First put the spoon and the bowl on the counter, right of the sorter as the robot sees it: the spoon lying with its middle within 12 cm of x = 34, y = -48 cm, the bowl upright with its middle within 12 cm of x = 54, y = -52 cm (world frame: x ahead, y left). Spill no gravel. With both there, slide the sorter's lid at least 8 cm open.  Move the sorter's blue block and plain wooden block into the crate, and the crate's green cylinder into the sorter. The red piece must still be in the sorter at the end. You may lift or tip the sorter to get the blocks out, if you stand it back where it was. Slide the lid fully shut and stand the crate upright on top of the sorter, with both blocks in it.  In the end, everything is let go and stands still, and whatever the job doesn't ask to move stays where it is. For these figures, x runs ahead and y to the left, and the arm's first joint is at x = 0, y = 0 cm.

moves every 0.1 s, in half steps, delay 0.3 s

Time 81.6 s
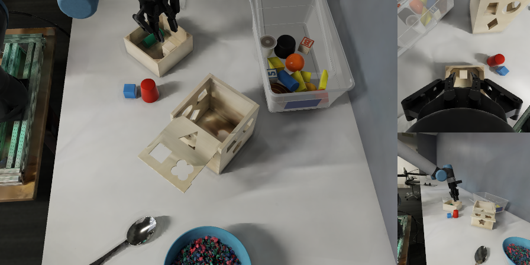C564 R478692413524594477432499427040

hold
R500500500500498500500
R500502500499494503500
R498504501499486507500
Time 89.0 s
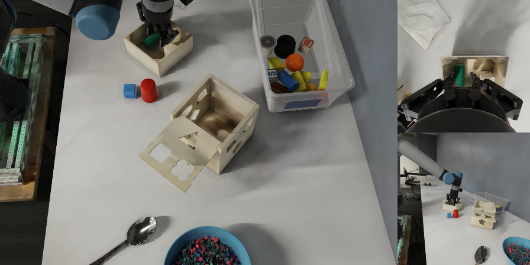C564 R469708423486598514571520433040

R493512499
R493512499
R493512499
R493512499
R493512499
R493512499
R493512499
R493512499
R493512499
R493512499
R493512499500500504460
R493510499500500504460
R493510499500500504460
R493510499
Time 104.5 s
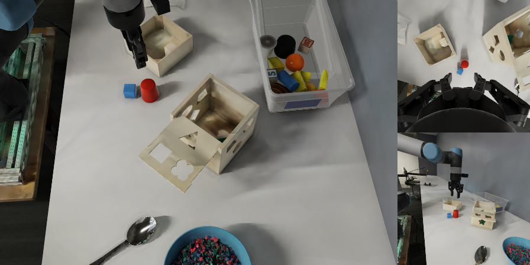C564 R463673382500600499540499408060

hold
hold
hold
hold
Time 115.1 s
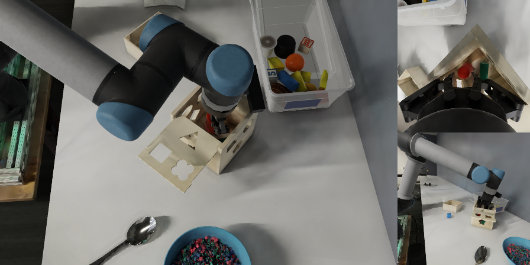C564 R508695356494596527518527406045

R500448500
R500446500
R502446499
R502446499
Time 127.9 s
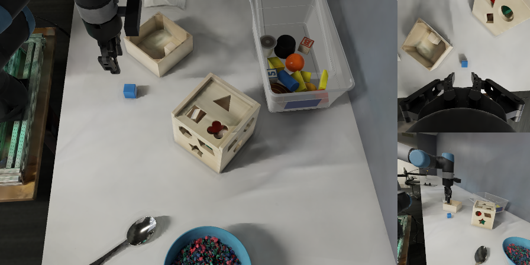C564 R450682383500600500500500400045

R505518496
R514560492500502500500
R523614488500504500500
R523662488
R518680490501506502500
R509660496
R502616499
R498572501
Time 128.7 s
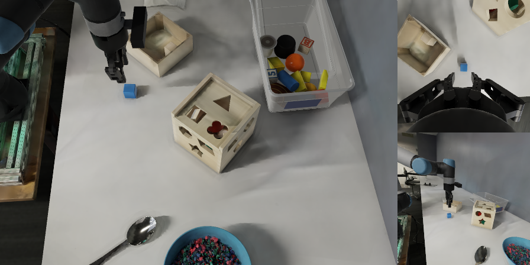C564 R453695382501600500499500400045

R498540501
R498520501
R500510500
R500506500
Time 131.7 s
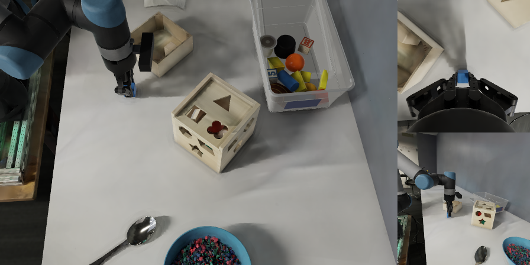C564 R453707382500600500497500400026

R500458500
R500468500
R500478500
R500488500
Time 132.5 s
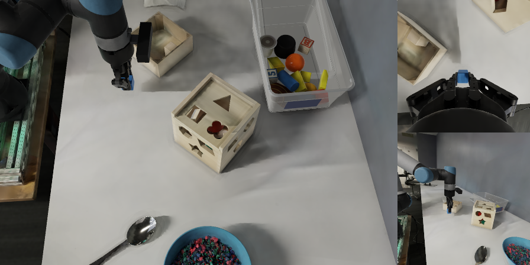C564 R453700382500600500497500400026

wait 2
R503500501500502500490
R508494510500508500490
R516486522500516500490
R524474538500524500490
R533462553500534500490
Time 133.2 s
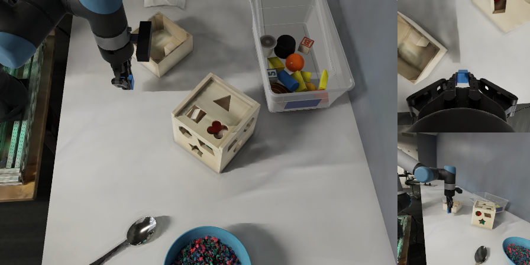C564 R454700382500600500497500400026

R539452568500542500490
R543444582500550500490
R545438594500556500490
R546434605501560502490
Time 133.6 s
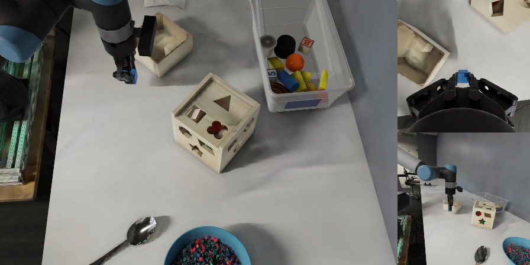C564 R457696386500600500486500401026

R542432611501562502490
R536430613501562502490
R531434611501558502490
R525438607500554500490
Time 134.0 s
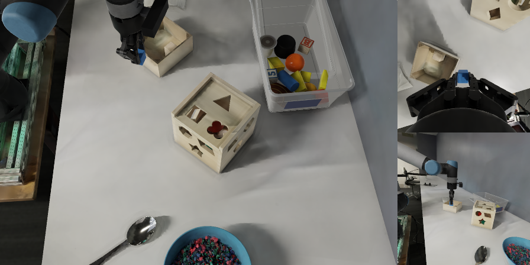C564 R462688398500600500464500407026

R518446596498548501490
R514456581498540501490
R507468560500530500490
R505480537501520502490
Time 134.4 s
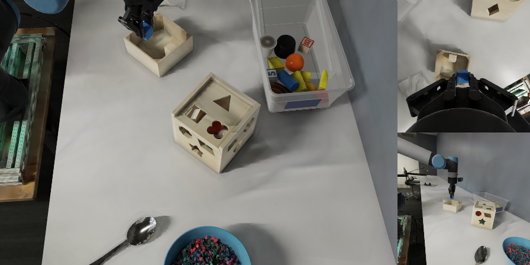C564 R466680411500600500443500418026

R502488521501510502490
R500494511
R500498506
hold
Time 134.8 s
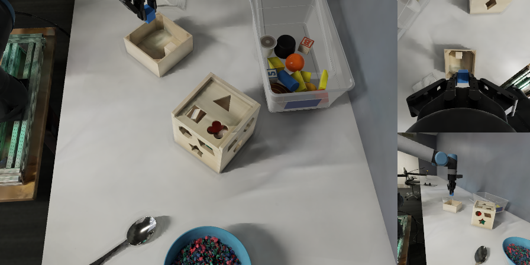C564 R467676418500600500434500425026

hold
hold
hold
hold
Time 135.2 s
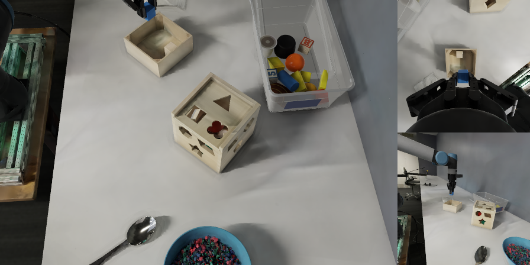C564 R467676418499600500433500426026

R506520500
R516568498
R527630497
R529682497
R522704495
R511682495
R503632497
R498582496
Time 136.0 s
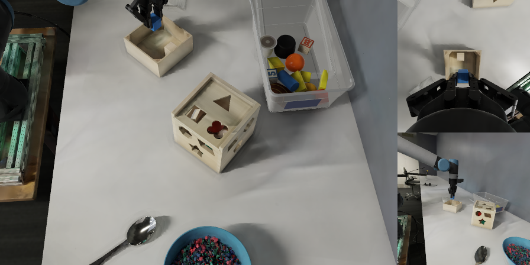C564 R471692418499600500433500426026

R497544497
R497522497
R497510497
hold
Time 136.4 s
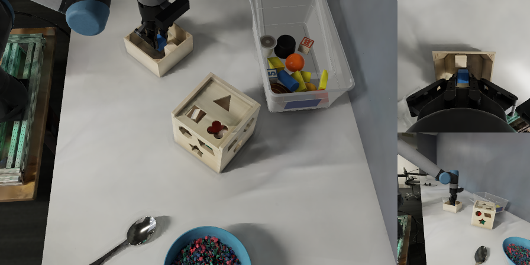C564 R471707418500600500433500426026

R499496498
R500494500
R500494500
R498494501
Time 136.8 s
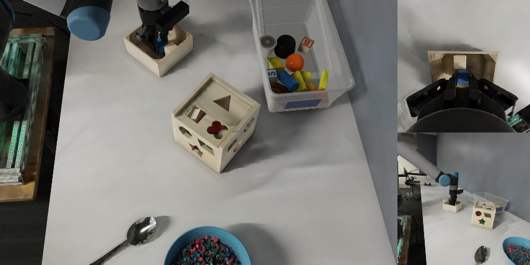C564 R471709418500600500433500426026

R498494501
R498494501
R498494501
R498494501
R498494501
R498494501500502500514
R498494501500502500512
R498494501500502500512
R497492499500502500512
R500482500500502500506
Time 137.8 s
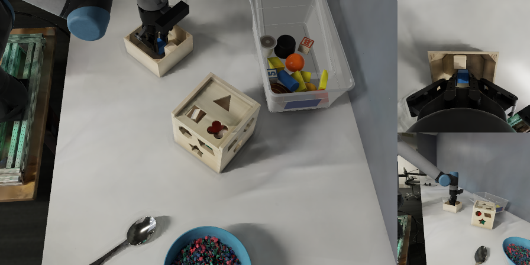C564 R471709418500600500433500426026

R500470500
R500458500
R502450499
R503446501
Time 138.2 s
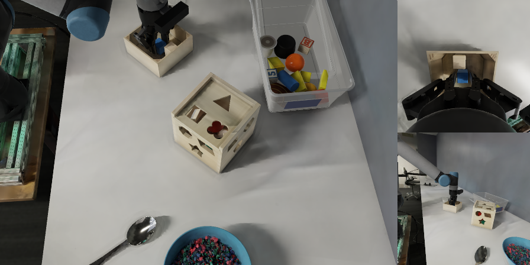C564 R471709418500600500433500426038

R504444500
R504444500
R504444500
R503444501
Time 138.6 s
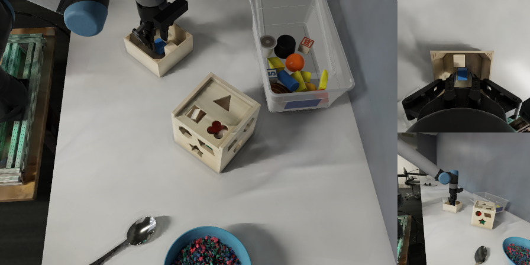C564 R470704418499600500432500426038

R503442501
R503452501
R503464501
R503474501
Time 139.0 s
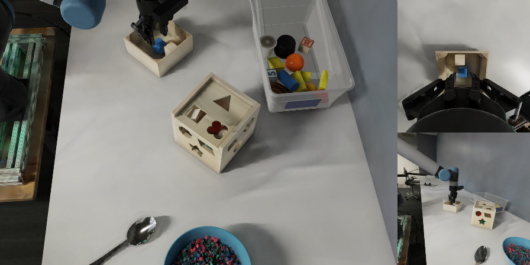C564 R471699418499600500432500426038

R503480501
R503484501
R503486501
R503488501
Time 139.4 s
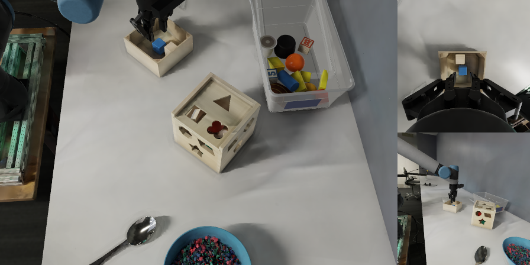C564 R471696418499600500432500426038

R503490501
R502494499
hold
hold
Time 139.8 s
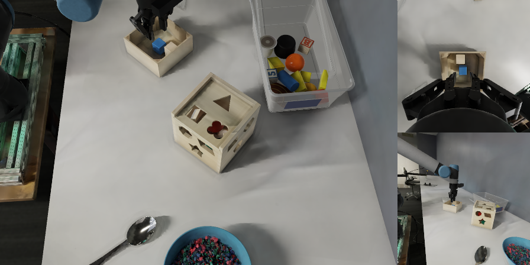C564 R471695418500600500432500426038

hold
hold
hold
hold
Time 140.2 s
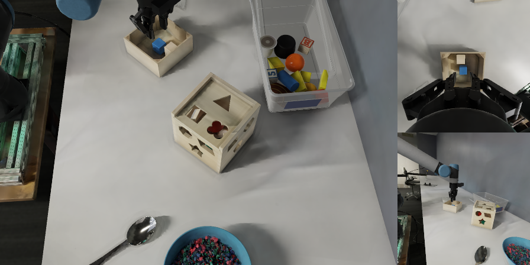C564 R471694418500600500432500426038

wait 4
R478480474
R439438430
R415418410
R424426421
R442446444
R465470469
R481484486
R491492493
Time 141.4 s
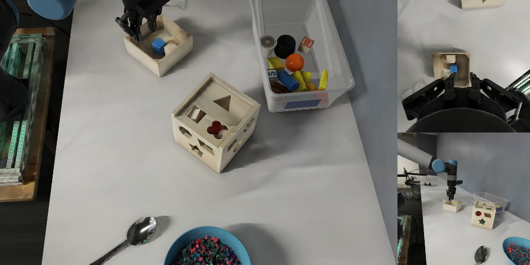C564 R463686408500600500432500426038

R495494498
R497496499
hold
hold
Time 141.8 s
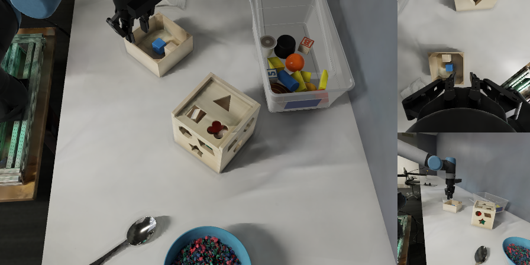C564 R460684406500600500432500426038

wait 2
R504526500
R506578498
R504628498
R499640498
R497612499
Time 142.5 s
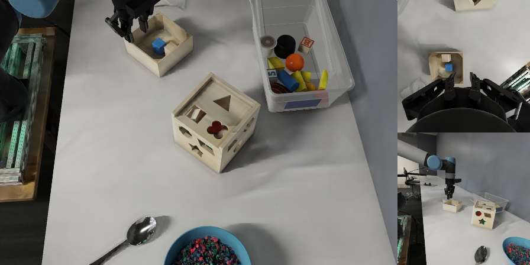C564 R460685406500600500432500426038

R497576499
R497542499
R497522499
R499512498
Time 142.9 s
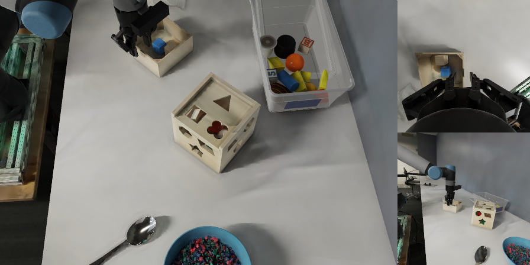C564 R461700406500600500432500426038

R500508500
R500504500
hold
hold
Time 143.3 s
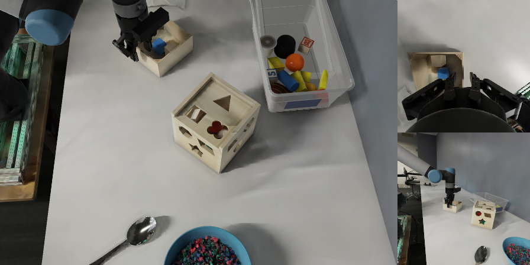C564 R460702406500600500432500426038

hold
hold
R500498500500498500462
R500498500500498500462
R500498500500498500462
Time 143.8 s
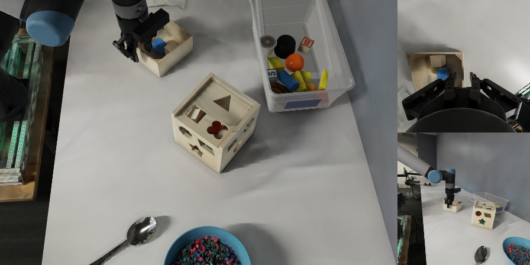C564 R460703406500600500432500426038

hold
R500498500500500500478
R502496499500500500493
R502496499500500500495
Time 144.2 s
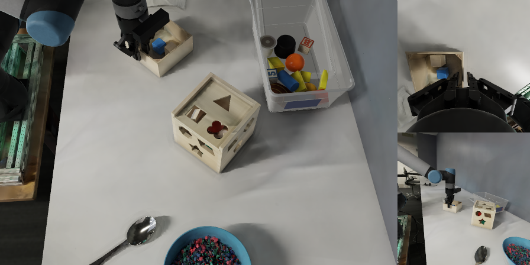C564 R460703406500600500433500426007

R502496499500500500495
R502486499500500500495
R502476499
R500468500
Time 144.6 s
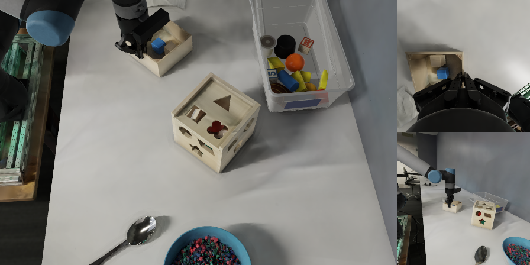C564 R460703406500600500433500426005

R500462500
R500458500
R500456500
R500456500
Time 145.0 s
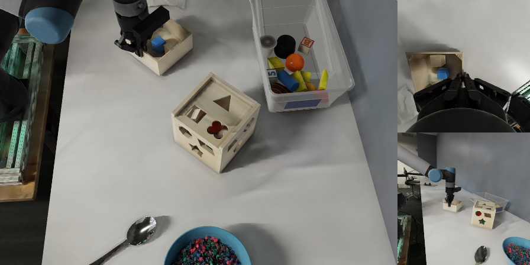C564 R460700406499600500433500426005

R500456500
R500456500
R500456500
R500456500
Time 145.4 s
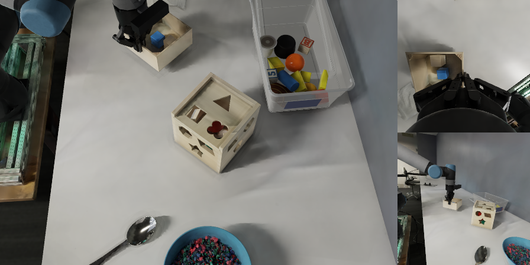C564 R460695406499600500433500426005

R500454500
R500466500
R500476500
R502486499
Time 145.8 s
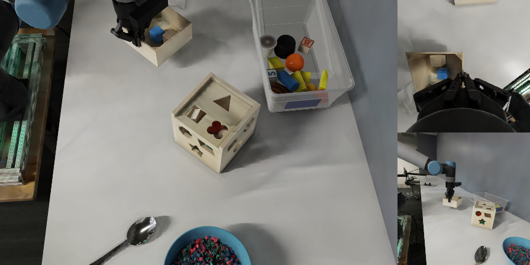C564 R460689406499600500433500426005

R502494499
hold
hold
hold
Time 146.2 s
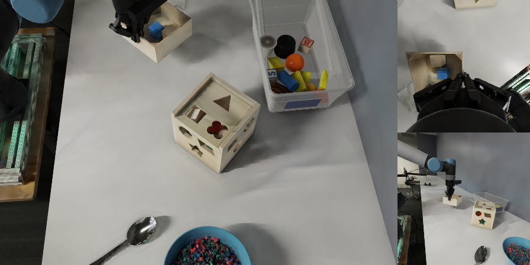C564 R460687406499600500433500426005

hold
R507494495
R524480479
R551456457
R581430425500502500495
R607402393
R626380361
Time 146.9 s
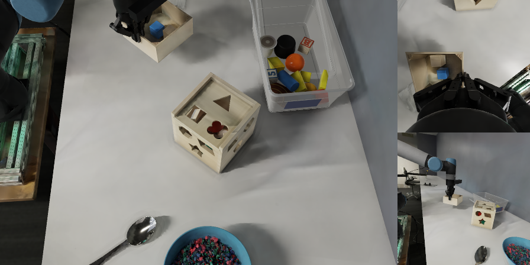C564 R462685405500600500433500426005

R636364331500504500495
R606392363
R602386345
R596382330
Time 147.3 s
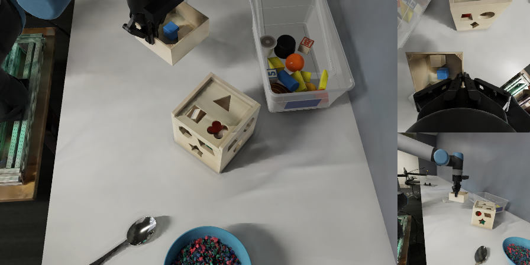C564 R475672391500600500432500426005

R592374310501504502495
R584372296
R568380299
R551394314
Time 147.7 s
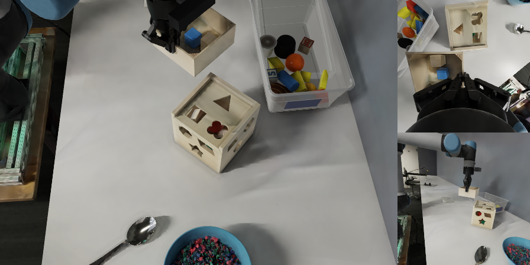C564 R488658372500600500431500427005

R535414345
R523438382
R513462423
R508482456
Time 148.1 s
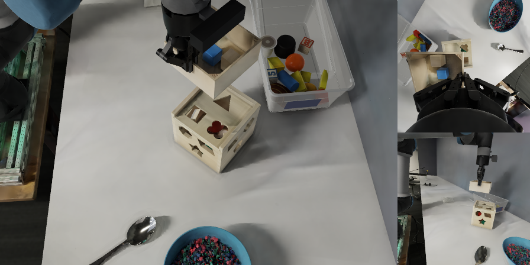C564 R496643349500600500430500428005

R503494477
R502500490
R500504496
R501504497
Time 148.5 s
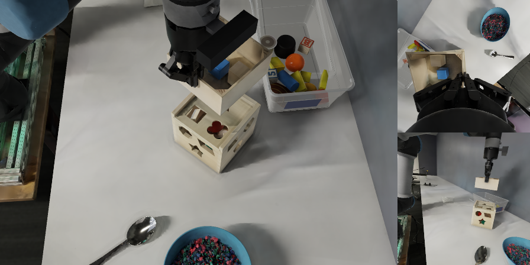C564 R497638340500600500430500428005

R502506499
R502504499
hold
hold
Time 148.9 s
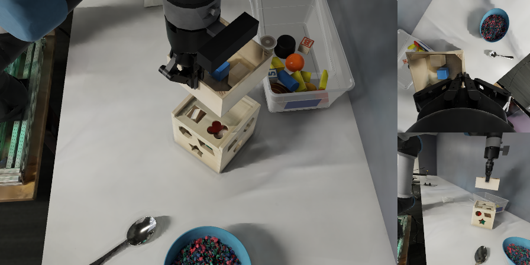C564 R498638339500600500430500428005

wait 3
R500516500
R506558498
R507614497
R504660498
R496682502
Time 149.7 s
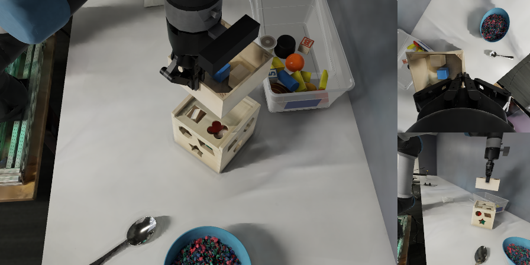C564 R498639339499600501430500428005

R492662506
R490616506
R492570506
R493536505
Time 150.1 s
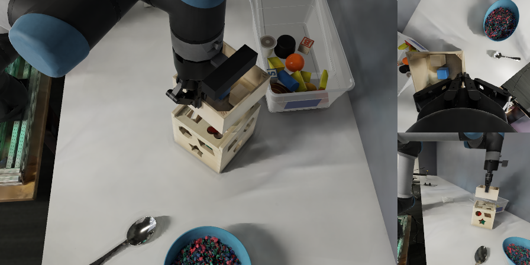C564 R499658338499600501430500428005

R497516503
R496506502
hold
hold
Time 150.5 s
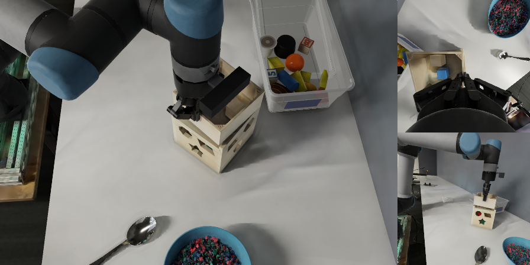C564 R498667339499600501430500428005

hold
hold
R500496500500502500540
R500496500500502500540
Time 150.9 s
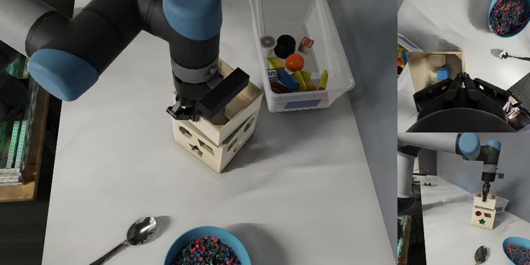C564 R498667339500600501430500428005

R502498499500502500540
R502496499500502500540
R502486499500500500540
R502476499500500500540
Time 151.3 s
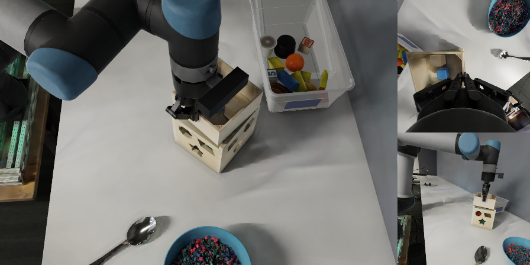C564 R497667339500600500430500428019

R500466500500500500540
R500460500500500500540
R500456500500500500527
R500454500500500500512
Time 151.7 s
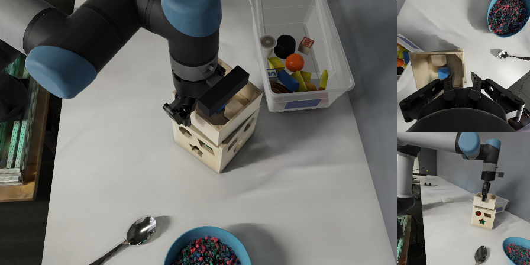C564 R498665339500600500430500429058

R500452500
R500452500
R500452500
R500452500
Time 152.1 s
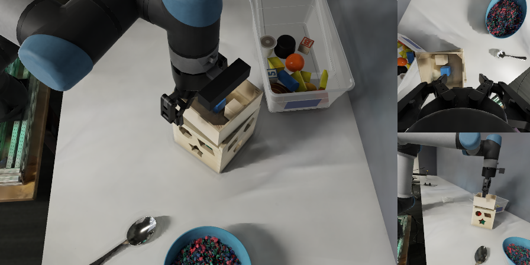C564 R498660339500600500430500429085

R500452500
R500452500
R500464500
R500474500
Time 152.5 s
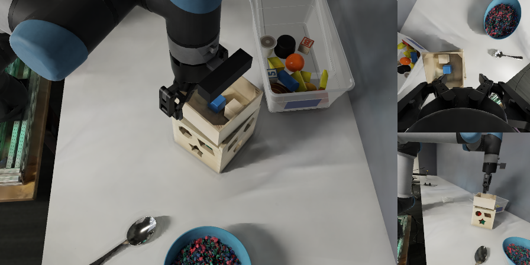C564 R498654339500600500430500429085

R500486500
R500494500
hold
hold
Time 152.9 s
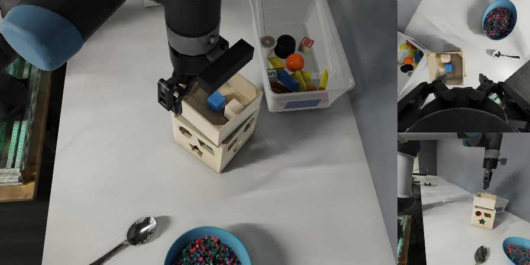C564 R498650339500600500430500429085

hold
hold
hold
hold
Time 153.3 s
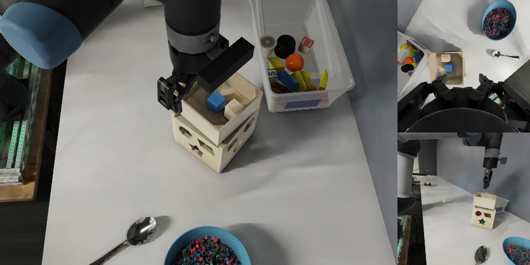C564 R498650339500600500430500429085

hold
hold
hold
hold
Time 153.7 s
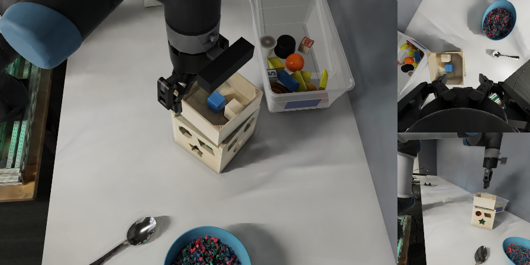C564 R498650339500600500430500429085

hold
hold
hold
hold
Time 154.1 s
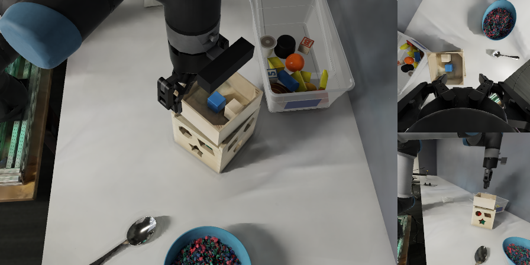C564 R498650339500600500430500429085

done
